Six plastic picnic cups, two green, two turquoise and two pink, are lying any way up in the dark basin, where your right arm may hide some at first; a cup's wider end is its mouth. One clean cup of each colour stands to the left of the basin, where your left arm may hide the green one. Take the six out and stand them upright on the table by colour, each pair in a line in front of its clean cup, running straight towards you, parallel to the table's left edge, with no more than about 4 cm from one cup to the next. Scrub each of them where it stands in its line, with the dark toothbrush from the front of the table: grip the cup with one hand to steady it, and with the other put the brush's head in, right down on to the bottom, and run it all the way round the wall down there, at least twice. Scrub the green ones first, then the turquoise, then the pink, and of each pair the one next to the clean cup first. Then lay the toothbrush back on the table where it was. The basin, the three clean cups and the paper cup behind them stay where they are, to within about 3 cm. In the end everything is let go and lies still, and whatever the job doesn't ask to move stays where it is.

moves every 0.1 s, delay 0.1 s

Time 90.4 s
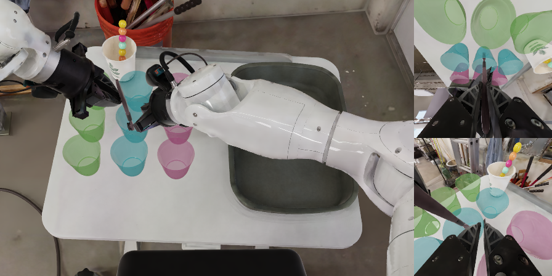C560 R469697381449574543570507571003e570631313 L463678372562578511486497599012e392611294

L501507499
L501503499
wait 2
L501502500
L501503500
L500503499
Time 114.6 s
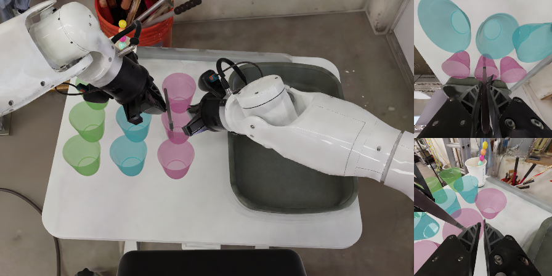C560 R492697381449571548573507568003e589631304 L483681372553584510487497599012e401613303

L500499507509501501490
L504500505507501495490
L507500505506501491490
L509502501502500489490
L510501499499500488490
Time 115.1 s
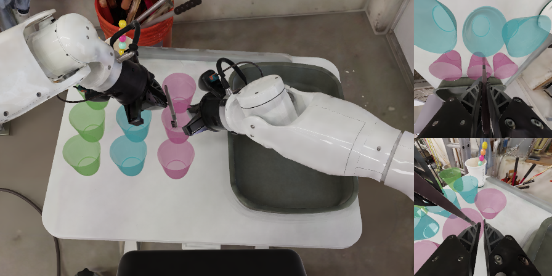C560 R492697381449571548573507568003e589631304 L486681374561577519487486598012e400614301

L508501496495501490490
L506502494492501492490
L504501493491501495490
L501500493491501499490
L497498495492500504490
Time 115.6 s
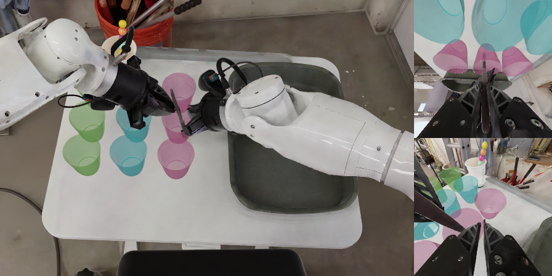C560 R492697381449571548573507568003e589631304 L488682371569572508488501599012e401617302

L494498496494500508490
L492498498498501511490
L490497501502501512490
L492498504506501510490
L494498507508500508490
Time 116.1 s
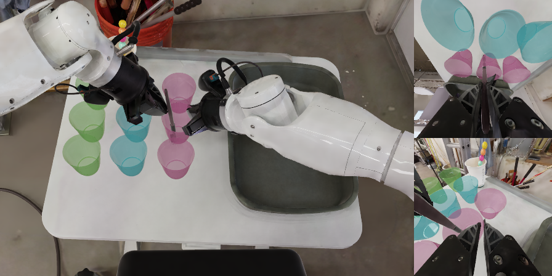C560 R492697381449571548573507568003e589631304 L484681371555583507487500599012e402613304

L497499507509500504490
L499499508510500501490
L504500505507501495490
L508500504506501491490
L508502501502500489490
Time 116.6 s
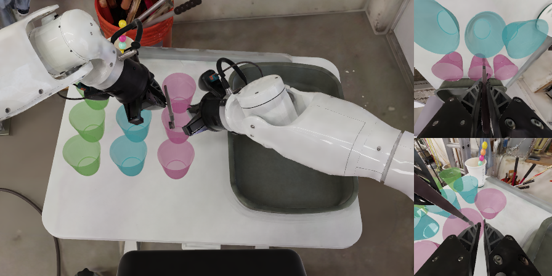C560 R492697381449571548573507568003e589631304 L484681374557580519487486598012e400613302

L510502498498501488490
L508502497495501490490
L507501494492501492490
L505500492491501496490
L501500493491500499490
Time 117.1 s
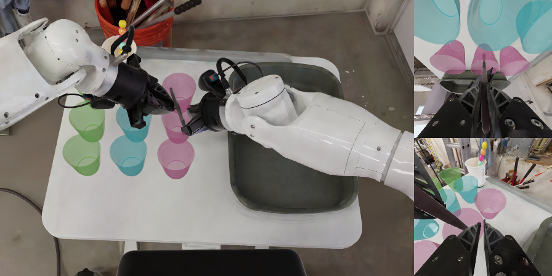C560 R492697381449571548573507568003e589631304 L488682372569572511488496599012e400617301

L497498495493500504490
L493498496494501508490
L492498498498501510490
L490498501501500512490
L492498504505501511490
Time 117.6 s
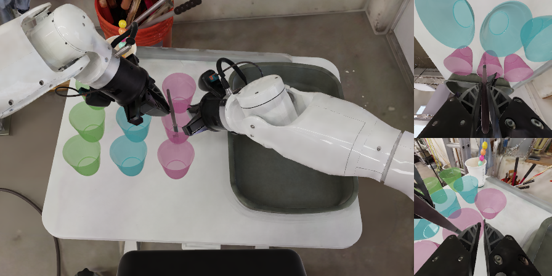C560 R492697381449571548573507568002e589631304 L485681370560580504487505599012e402614304

L494498507509501509490
L498499507510500504490
L500499507509500500490
L505500505507501493490
L510500504506501488490
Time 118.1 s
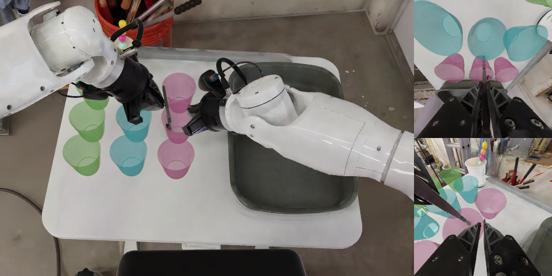C560 R492697381449571548573507568002e589631304 L484680374555582517488487598012e401613302

L509503500502500489490
L509502498499501490490
L507500496495501491490
L505501494492500493490
L502500493491501498490
